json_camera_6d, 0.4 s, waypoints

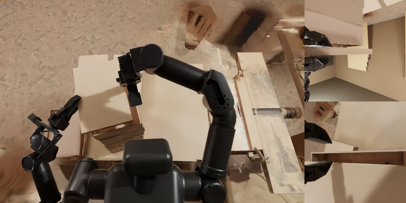R -105 -91 900, -9 7 99, -97 23 -10, 46. L -357 -11 911, 53 -78 34, 0 -41 -91, 21. Camera 1341, -1 -41 -91
{"right": {"position": [-0.105, -0.091, 0.900], "rotation": [0.238, 0.970, -0.051, -0.967, 0.232, -0.101], "gripper": 0.046}, "left": {"position": [-0.357, -0.011, 0.911], "rotation": [-0.848, -0.484, 0.218, -0.003, -0.406, -0.914], "gripper": 0.021}}

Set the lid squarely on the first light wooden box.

{"right": {"position": [-0.105, -0.091, 0.900], "rotation": [0.238, 0.970, -0.051, -0.967, 0.233, -0.101], "gripper": 0.046}, "left": {"position": [-0.353, -0.005, 0.907], "rotation": [-0.846, -0.487, 0.219, -0.005, -0.403, -0.915], "gripper": 0.000}}
